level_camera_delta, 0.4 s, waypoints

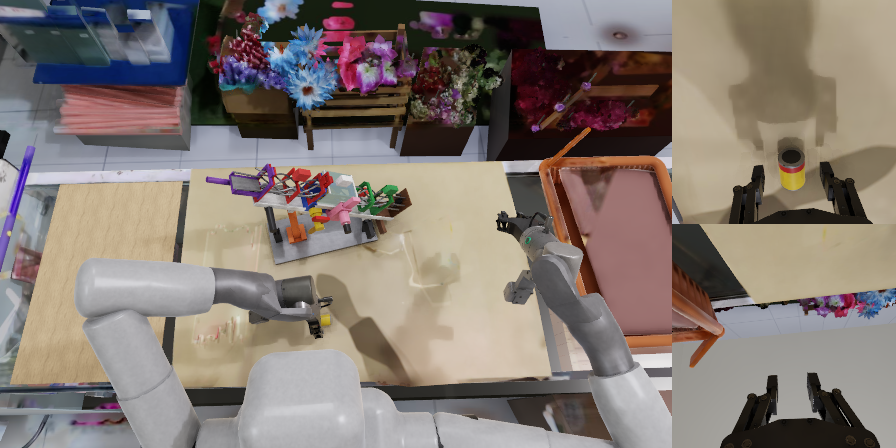R 374 879 401, 5 71 70, -100 -1 8, 28. L -49 1090 224, 13 99 1, -11 0 99, 54. Camera 1125, -1 92 40, 100 1 0

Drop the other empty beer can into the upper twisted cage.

R500500500500500500501 L501513501500500500500
